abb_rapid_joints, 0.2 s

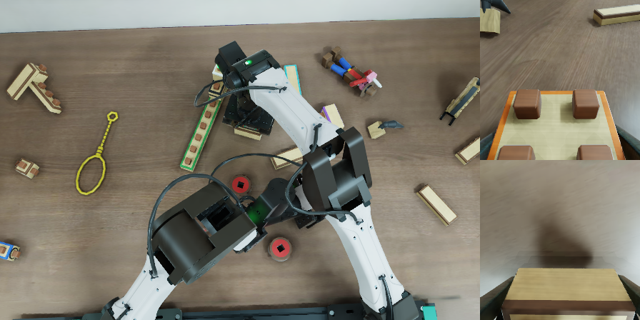R joints 29 145 132 -75 1 49, 434 -7 36, 2 0 -100, -33 -94 -1, 63. L joints -53 129 48 60 18 7, 269 -177 17, 31 -89 -34, -94 -33 0, 63. Camera 29 31 896, 35 -1 -94, -3 -100 0
T_ROB_R: MoveAbsJ [28.7,145.3,131.7,-74.6,0.7,48.6], vmax, fine, tool0;
T_ROB_R: g_MoveTo 63.1;
T_ROB_L: MoveAbsJ [-53.0,129.0,47.6,60.3,17.8,6.9], vmax, fine, tool0;
T_ROB_L: g_MoveTo 63.2;

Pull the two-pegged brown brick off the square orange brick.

T_ROB_R: MoveAbsJ [28.2,146.7,132.3,-73.9,0.7,47.4], vmax, fine, tool0;
T_ROB_R: g_MoveTo 22.5;
T_ROB_L: MoveAbsJ [-52.7,132.3,50.0,61.5,20.1,7.4], vmax, fine, tool0;
T_ROB_L: g_MoveTo 23.1;
